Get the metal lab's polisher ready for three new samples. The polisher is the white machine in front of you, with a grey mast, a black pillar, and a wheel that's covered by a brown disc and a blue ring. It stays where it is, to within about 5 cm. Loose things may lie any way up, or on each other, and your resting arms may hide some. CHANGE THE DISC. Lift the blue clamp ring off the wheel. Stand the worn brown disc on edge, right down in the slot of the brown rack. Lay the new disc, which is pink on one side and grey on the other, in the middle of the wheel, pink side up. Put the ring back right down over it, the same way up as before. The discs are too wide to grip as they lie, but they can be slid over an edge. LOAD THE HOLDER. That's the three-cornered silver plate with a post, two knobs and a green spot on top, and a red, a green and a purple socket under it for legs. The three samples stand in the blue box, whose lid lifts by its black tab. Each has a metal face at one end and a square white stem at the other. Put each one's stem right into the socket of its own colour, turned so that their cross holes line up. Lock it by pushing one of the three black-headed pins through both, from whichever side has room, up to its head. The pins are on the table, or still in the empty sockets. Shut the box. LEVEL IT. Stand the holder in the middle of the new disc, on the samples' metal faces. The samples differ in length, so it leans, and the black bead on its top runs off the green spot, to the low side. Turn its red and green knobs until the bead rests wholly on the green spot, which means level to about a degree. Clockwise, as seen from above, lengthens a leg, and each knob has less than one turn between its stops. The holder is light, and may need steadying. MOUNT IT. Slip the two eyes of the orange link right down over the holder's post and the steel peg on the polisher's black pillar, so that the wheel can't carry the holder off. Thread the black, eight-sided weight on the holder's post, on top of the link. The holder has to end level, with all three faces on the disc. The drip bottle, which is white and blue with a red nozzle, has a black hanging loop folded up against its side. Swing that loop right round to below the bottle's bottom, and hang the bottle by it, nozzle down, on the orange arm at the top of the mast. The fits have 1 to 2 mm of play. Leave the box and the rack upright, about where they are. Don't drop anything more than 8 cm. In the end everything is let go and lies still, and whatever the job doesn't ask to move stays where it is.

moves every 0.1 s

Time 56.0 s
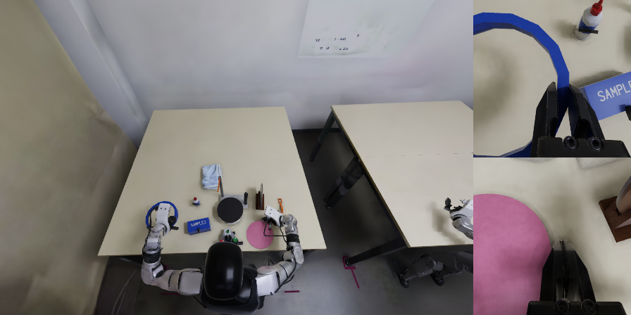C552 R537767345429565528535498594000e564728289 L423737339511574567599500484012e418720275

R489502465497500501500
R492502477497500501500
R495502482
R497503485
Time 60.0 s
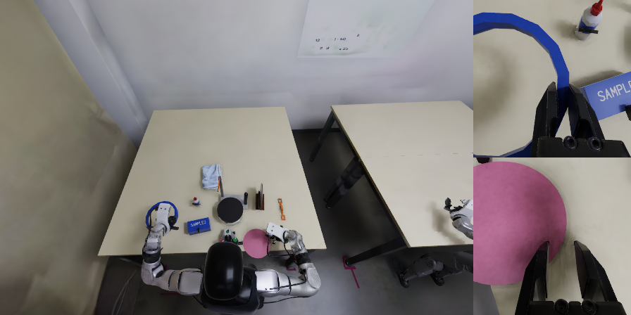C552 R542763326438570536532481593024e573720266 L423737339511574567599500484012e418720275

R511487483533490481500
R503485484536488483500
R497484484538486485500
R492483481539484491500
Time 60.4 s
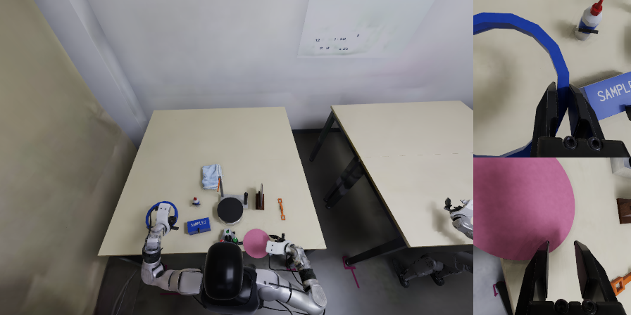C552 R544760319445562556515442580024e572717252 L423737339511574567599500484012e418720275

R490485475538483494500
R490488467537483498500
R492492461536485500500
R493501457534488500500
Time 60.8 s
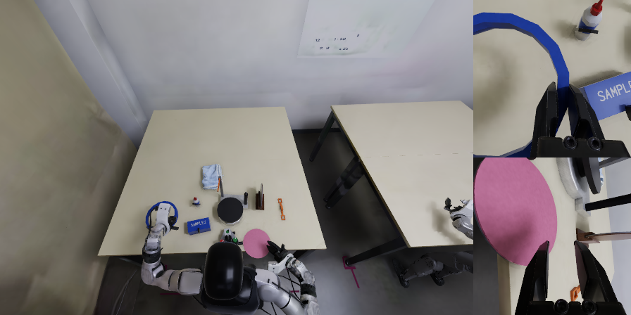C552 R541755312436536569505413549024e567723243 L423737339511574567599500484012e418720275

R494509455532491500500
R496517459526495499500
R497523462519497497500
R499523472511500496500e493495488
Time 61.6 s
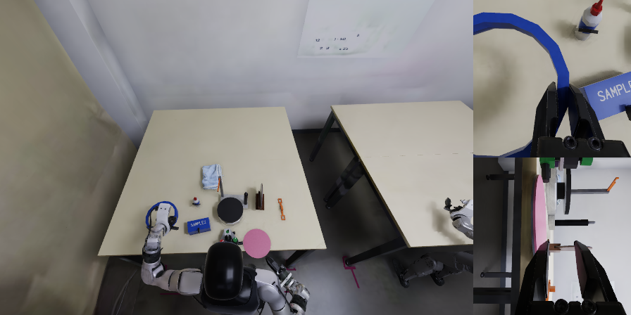C552 R538760298433500574500400500024e553733237 L423737339511574567599500484012e418720275

R496510492501502500500e502493495
R497509492e503493496
R498505493
R498502494498502502500
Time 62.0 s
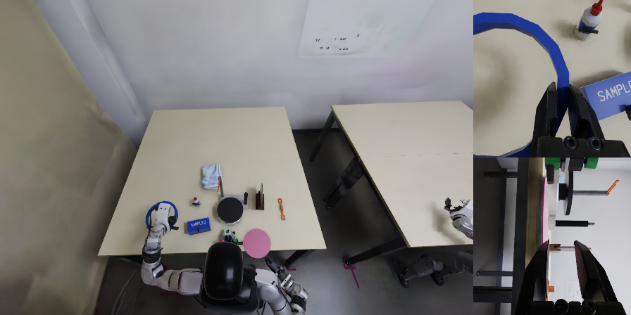C552 R537762297433499574498400497024e554733237 L423737339511574567599500484012e418720275

R499502494497502502500
R499503494497502502500
R499502494498501502500
R499502494
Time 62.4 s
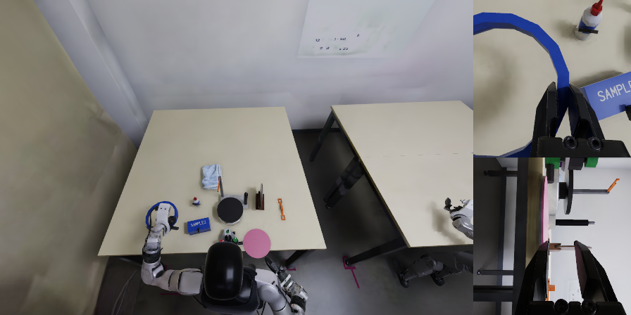C552 R538762297434499575498400498024e554733237 L423737339511574567599500484012e418720275

R499502494
R499503494497501501500
R499503494497501501500
R499502495
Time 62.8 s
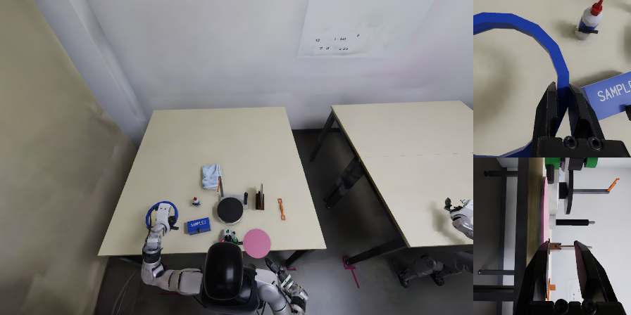C552 R538762297434499575499400498024e554732236 L423737339511574567599500484012e418720275

R499502496
R499502496
R499502497
R499502496
R499502496
R499502496
R499502496
R499502496
R499501497
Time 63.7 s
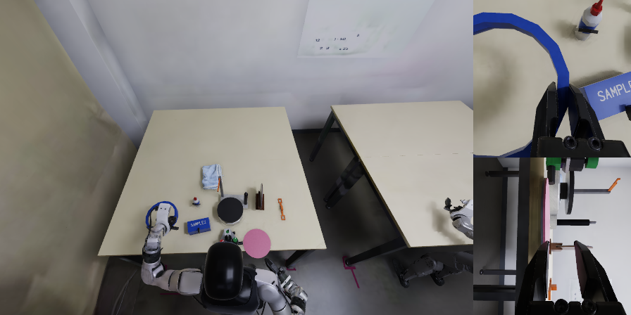C552 R537762296434500575499400499024e553732236 L423737339511574567599500484012e418720275

hold
hold
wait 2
R496507505
R493514511
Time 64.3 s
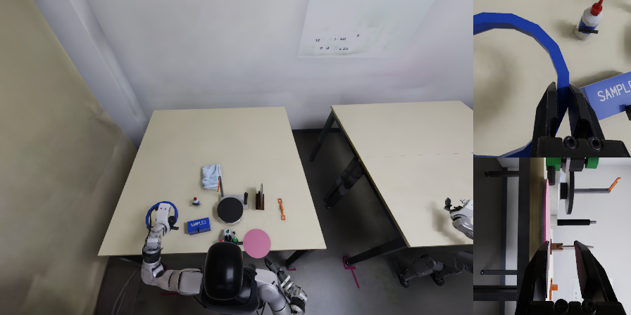C552 R537763297435499576500400499024e553733237 L423737339511574567599500484012e418720275

R490515514
R489513512e505504510
R492507507e509498506
R493502508
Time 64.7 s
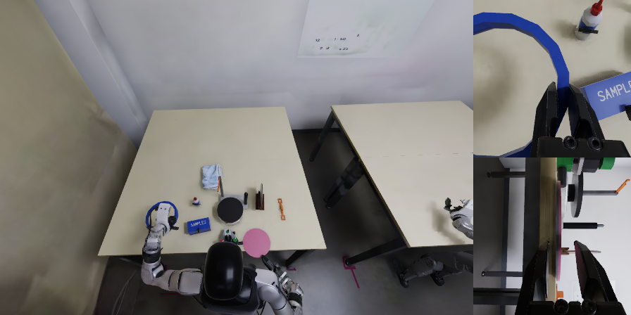C552 R534767301434501575499400500024e554735240 L423737339511574567599500484012e418720275

R492501509
R492500510
R494499508
R495498507e506498504
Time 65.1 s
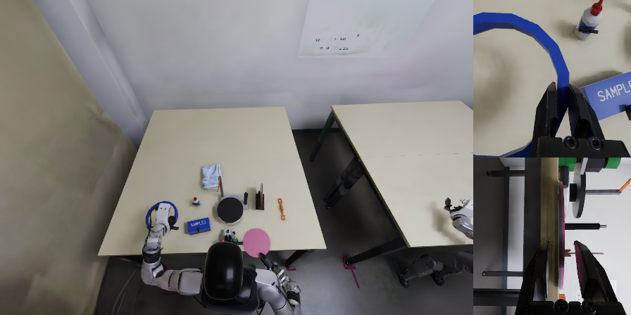C552 R532767303435501576499400501024e554736240 L423737339511574567599500484012e418720275

R494498506e507498504
R493498507
R492498508
R495499506
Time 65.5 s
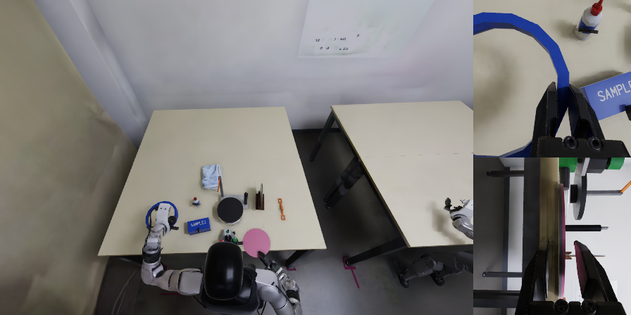C552 R530767305435501576499400501024e555735241 L423737339511574567599500484012e418720275

R497498504
R498499502
R499499501
R499498501
R499498501
R499498501
R499498501
R499498502
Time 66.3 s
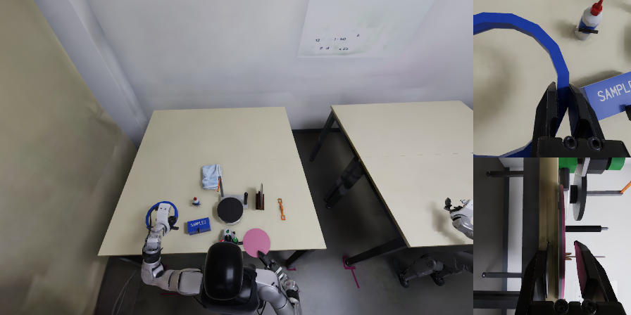C552 R529767306435501576499400501025e555735241 L423737339511574567599500484012e418720275

R499499501
hold
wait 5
R500499501500499500476
R500499501500499500476
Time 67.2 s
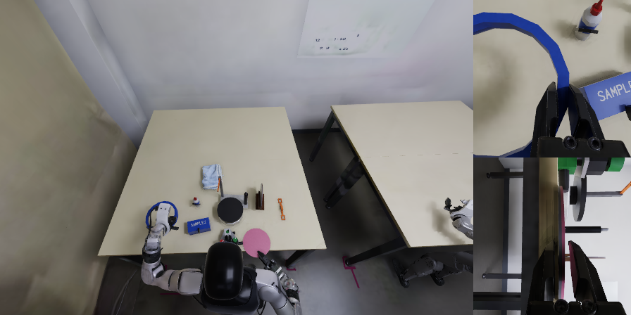C552 R529767306434501575500400501009e555735242 L423737339511574567599500484012e418720275

R500499500500500500488
R501500501
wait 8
R500496500
R500492500
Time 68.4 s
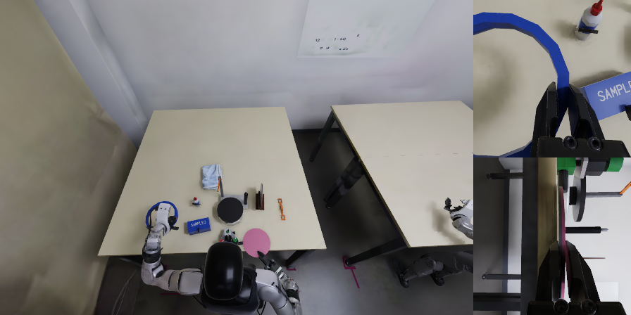C552 R529767306434501575500400501005e555735241 L423737339511574567599500484012e418720275

R501478504504499500496
R503465508509499499496
R504449514517497497496
R504439519523496496496
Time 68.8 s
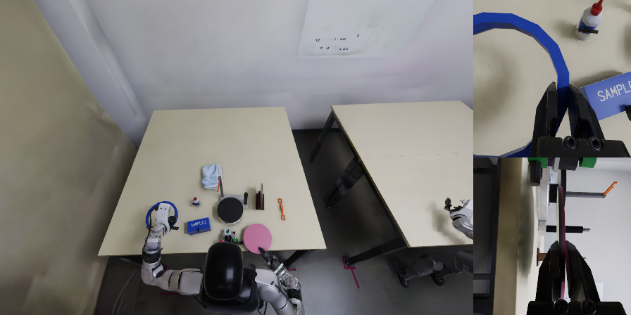C552 R530755309433494574497401489005e557733241 L423737339511574567599500484012e418720275

R501432520527494494496
R498430519528493493496
R490434515527491489496
R485439513526490486496
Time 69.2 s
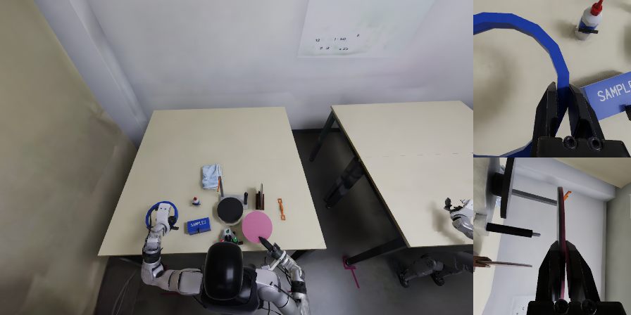C552 R529735315426480565492408462005e562731245 L423737339511574567599500484012e418720275

R478454513519489482496
R474467515514490480496e521489531
R471489519503493482496
R470505523496495486496
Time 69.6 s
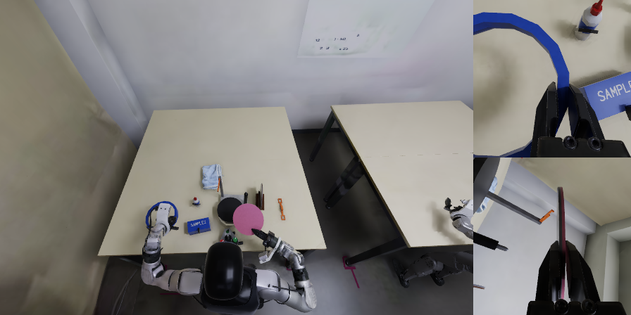C552 R518723322414490550477420445005e568729257 L423737339511574567599500484012e418720275

R472522526485499494496
R474533528478501500496
R477540526472504509496
R478540523470504514496
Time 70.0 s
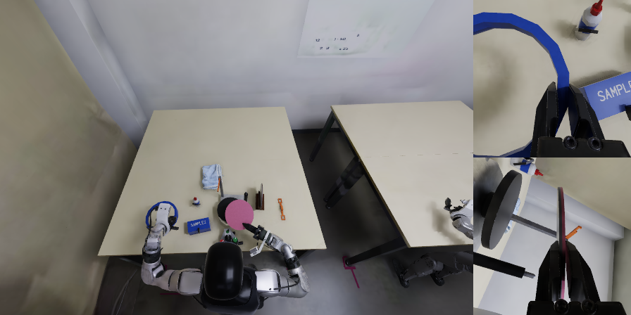C552 R509733331414501552479408466005e566734267 L423737339511574567599500484012e418720275

R481534517473504516496
R484527513477503516496
R488517508484503513496
R492510506490502509496
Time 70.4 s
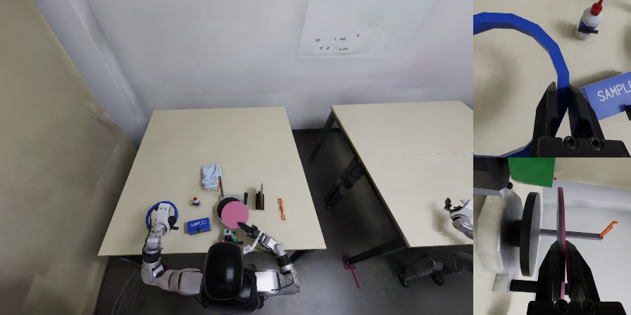C552 R503743334417501555495400493005e560740270 L423737339511574567599500484012e418720275

R496503504495501505496
R497500503498500503496
R497499503499500503496
R497499503498500504496
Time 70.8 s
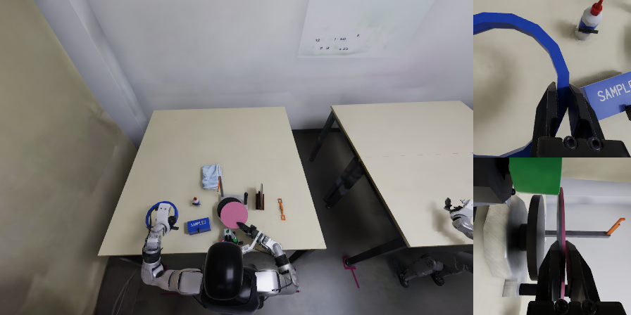C552 R502744335417500556498400498005e558741270 L423737339511574567599500484012e418720275

R498499502499500503496
R499497502
R499496502
R499496501
R499496501
R499496501
R499496501
R499496501
R499496501
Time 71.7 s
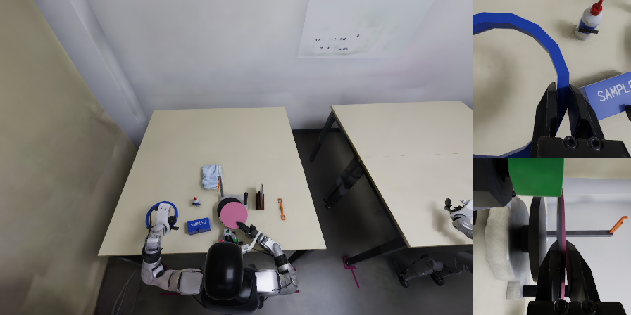C552 R502745335417500556500400500005e558741271 L423737339511574567599500484012e418720275

R500496501
R500497501
hold
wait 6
R496504503
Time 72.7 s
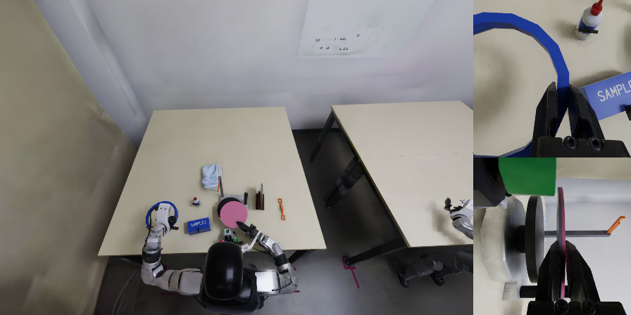C552 R501744336417498556501400499005e558741271 L423737339511574567599500484012e418720275

R493508506499500499496
R491511506
R494510503
R496510502
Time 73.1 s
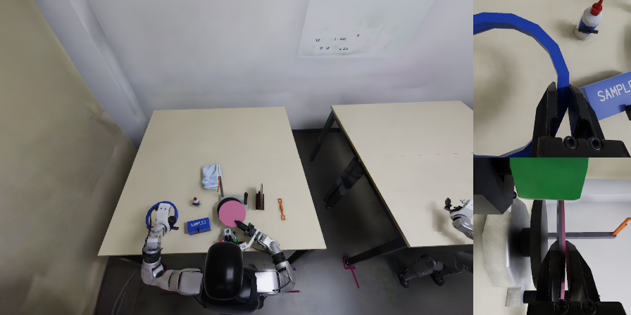C552 R499746338417499556501400499005e556742273 L423737339511574567599500484012e418720275

R497509501
R496510501
R497508500
R497508500
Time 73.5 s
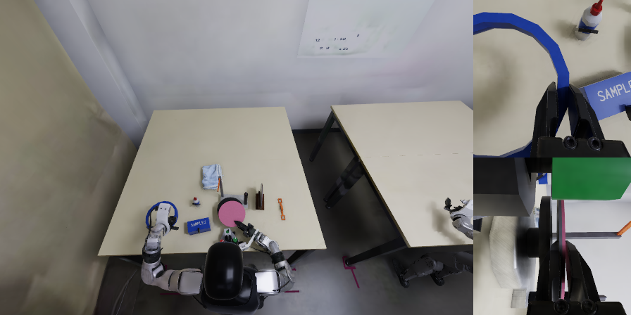C552 R499748338417499556500400500005e555743274 L423737339511574567599500484012e418720275

R498508499
R498507499
R499505499
R498505499
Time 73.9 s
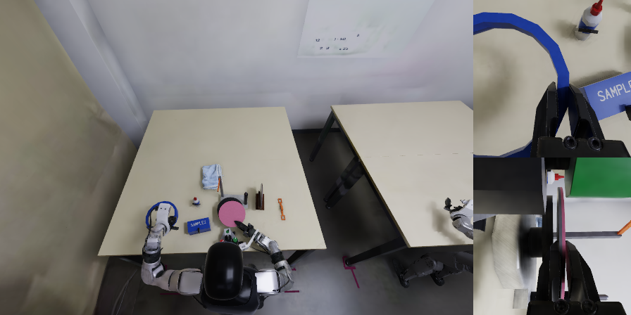C552 R499749338417498556501400499005e555743274 L423737339511574567599500484012e418720275

R498505498
R498505498
R498505498
R498505498
R498505498
R498505498
R498505498
R498505498
R499504499
R499504499499499498524
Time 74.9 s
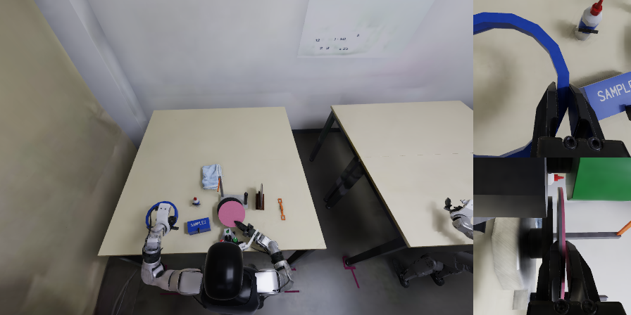C552 R499749338417497556502400498007e555743274 L423737339511574567599500484012e418720275

R499504499499499499524
R500505499498500498519
R501511499496501496505
R501512500496501496500
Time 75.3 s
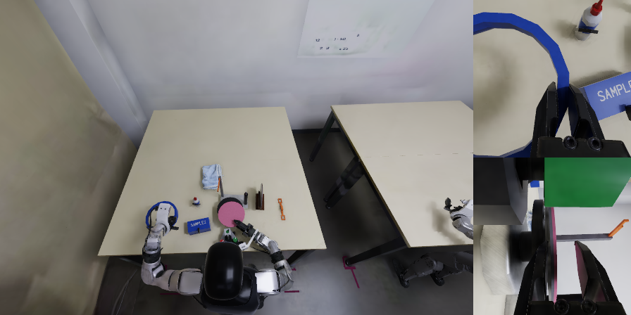C552 R498747338417493555505400495026e555743274 L423737339511574567599500484012e418720275

R501513500496501496500
R502513500496501496500
R502512500496501496500
R502512500496501496500
R502512500496501496500
R502513500496501496500
R505513498496501496500
R508513496496501496500
R513513492496501496500
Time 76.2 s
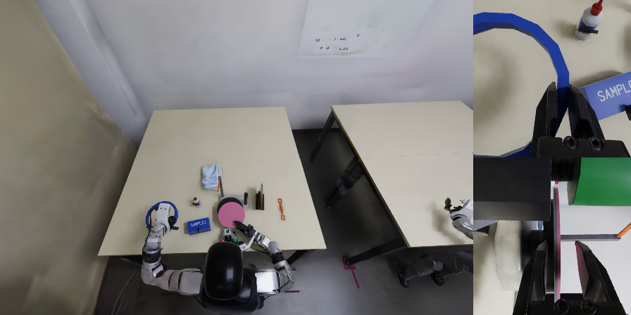C552 R499749337416498555501400498027e555743274 L423737339511574567599500484012e418720275

R515505492
R513496493
R509493495
R508494496
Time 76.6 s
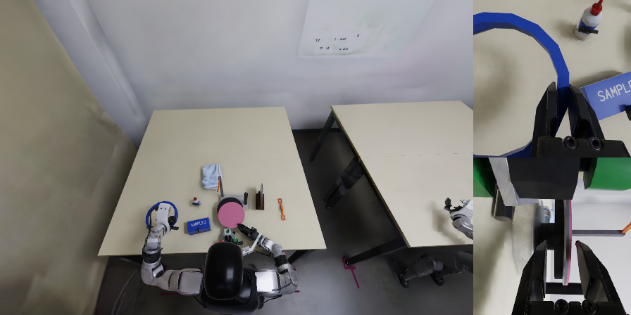C552 R503752335417502556498400500028e558741271 L423737339511574567599500484012e418720275

R508494497
R509495496
R509495496
R509494496
